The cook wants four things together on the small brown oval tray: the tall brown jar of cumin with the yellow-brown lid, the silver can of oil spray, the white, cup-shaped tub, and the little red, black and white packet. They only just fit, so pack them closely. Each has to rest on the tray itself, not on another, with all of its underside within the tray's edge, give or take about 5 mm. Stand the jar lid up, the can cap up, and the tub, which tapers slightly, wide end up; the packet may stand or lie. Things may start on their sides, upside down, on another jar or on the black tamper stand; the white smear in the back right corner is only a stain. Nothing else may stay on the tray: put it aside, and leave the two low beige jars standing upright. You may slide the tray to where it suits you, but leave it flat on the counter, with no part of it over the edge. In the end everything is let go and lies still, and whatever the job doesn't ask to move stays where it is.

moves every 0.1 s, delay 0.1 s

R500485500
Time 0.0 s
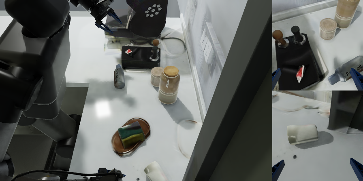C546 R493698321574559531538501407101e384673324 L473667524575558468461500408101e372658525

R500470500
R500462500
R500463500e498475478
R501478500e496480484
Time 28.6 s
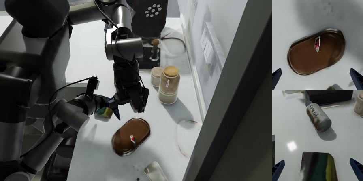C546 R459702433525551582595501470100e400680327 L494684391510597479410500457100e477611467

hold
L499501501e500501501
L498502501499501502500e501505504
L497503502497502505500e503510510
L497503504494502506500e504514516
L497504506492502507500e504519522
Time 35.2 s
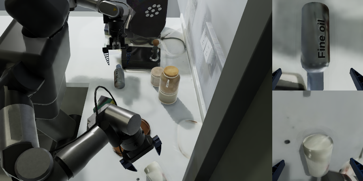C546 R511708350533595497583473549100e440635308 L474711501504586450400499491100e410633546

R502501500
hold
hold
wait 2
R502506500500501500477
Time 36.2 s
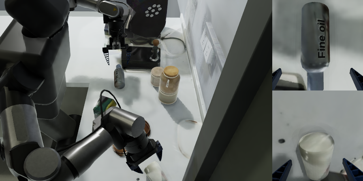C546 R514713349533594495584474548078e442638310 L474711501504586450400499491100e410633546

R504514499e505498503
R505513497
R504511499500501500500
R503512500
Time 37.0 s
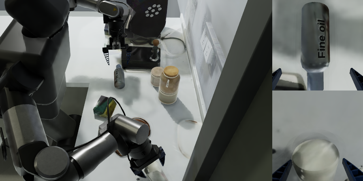C546 R517722349533594494584473547078e445641312 L474711501504586450400499491100e410633546

R501508499500500501464
R499504500500500501464e502497501
R499501500500500500477
R499501500500500500479
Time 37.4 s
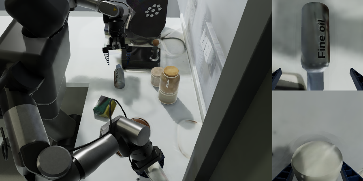C546 R518724349533594494584474547062e445641313 L474711501504586450400499491100e410633546

R499501500500500500479
R499501500500500500479
R498491500
R498481500
R502467499
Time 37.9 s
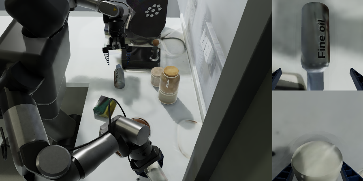C546 R517724349532594494584474547062e445640313 L474711501504586450400499491100e410633546

R503459499
R503456500
R502457500
R502454500
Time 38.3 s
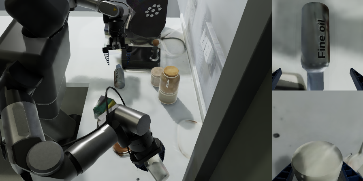C546 R517709348532595494585474547062e445633311 L474711501504586450400499491100e410633546

R503451500e501468499
R503446500e501465500
R504443499
R503465500
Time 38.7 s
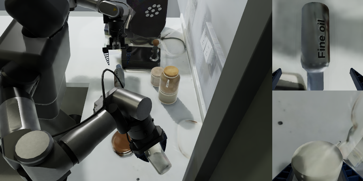C546 R517691349532595494585475547062e445622310 L474711501504586450400499491100e410633546

R503487500
hold
hold
R498502500501500502490e500501500
R492509504503499504490e500503500
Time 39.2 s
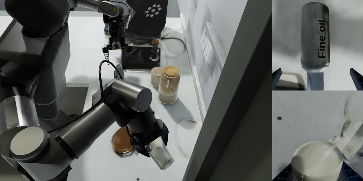C546 R517682349533594495584474547062e445619310 L474711501504586450400499491100e410633546

R485518510505498507490e499507499
R476527516508496511490e498510498
R469532521512495514490e496513497
R463534524515496516490e494515496
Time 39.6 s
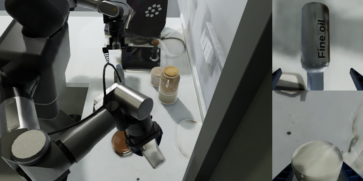C546 R510690354521598505585479549062e444622310 L474711501504586450400499491100e410633546

R458533528518497518490e493518495
R456529532521497518490e491519495
R456524534523499518490e489520494
R457518534524502517490e487521494
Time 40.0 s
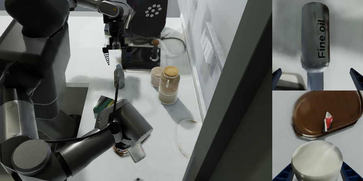C546 R493702368497594534586485549062e441628308 L474711501504586450400499491100e410633546

R462511534525505516490e484521494
R468505532526508515490e482520494
R477501528526511513490e481519494
R486499522524514511490e479518494
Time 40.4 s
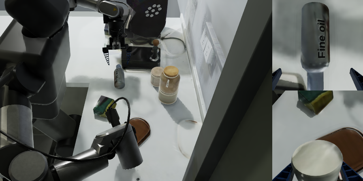C546 R480704381484575564591486540062e436635306 L474711501504586450400499491100e410633546

R494497516522516510490e479517495
R500497509520518509490e478515496
R506499502518519508490e478513496
R510503495514519508490e479511497
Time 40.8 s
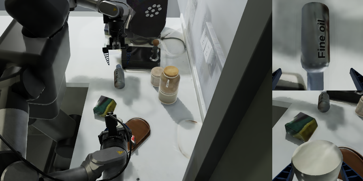C546 R478702389496544590599488511062e426642304 L474711501504586450400499491100e410633546

R512506490511519507490e480509497
R512507487509518505490e481507498
R510508486507516505490e483505498
R509508486505513504490e486504499
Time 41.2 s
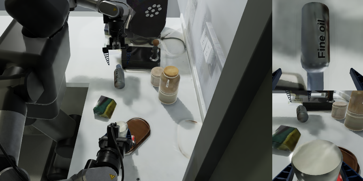C546 R483703386515530594599495486062e419645303 L474711501504586450400499491100e410633546

R506507489503510503490e490503499
R504505493501506502490e493501499
R500502498e497501500
hold
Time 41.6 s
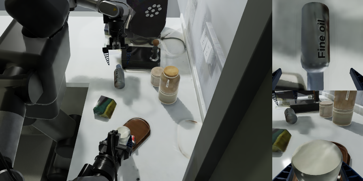C546 R485705381527527593596500472062e415646303 L474711501504586450400499491100e410633546

hold
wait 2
R500505500
R500509499
R500511499
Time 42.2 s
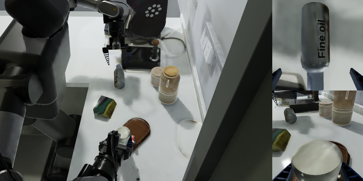C546 R485706382527526592596500472062e415647303 L474711501504586450400499491100e410633546

R501510500
R500509500
R500507500
R500506500
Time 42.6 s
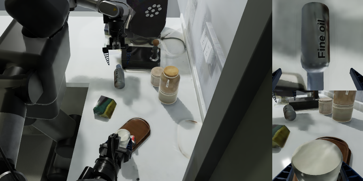C546 R485710381527527592596500471062e415650304 L474711501504586450400499491100e410633546

R501505500
R501504500
R500503500
R500501500500500499517
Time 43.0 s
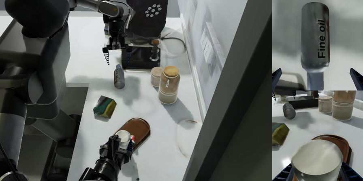C546 R485712381527527592596501471062e415652305 L474711501504586450400499491100e410633546

R500500500500500500517
R500500500500500500513
hold
R499497496
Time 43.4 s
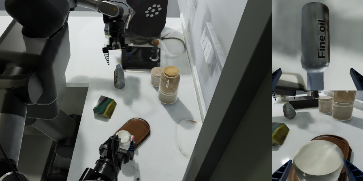C546 R485712381527526592596500471078e415652305 L474711501504586450400499491100e410633546

R498494491
R495486482
R494480476
R492474468500500500523
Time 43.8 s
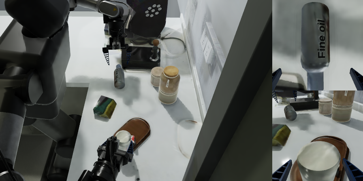C546 R484709378527526593596500472078e414649304 L474711501504586450400499491100e410633546

R490470463500500500523
R490468461499500500514
R490468461
R490468459
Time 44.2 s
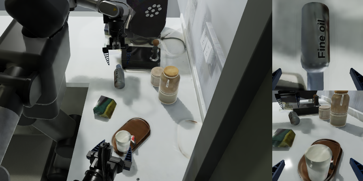C546 R480695363527525593596500472100e411634300 L474711501504586450400499491100e410633546

R490469459
R490469459
R489469459
R494483475
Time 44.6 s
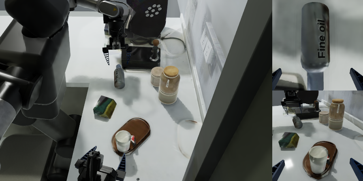C546 R475680347527524593596499472100e410620299 L474711501504586450400499491100e410633546

R498498491
hold
hold
hold
L501505497500500499488
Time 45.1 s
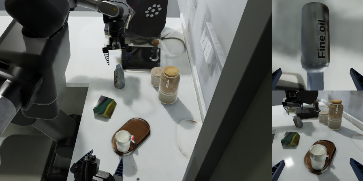C546 R474678343527526593596500472100e412615300 L474711501504586450400499491100e410633546

L502510494500500499488
L501513492500500500493
L501510493
L501510493
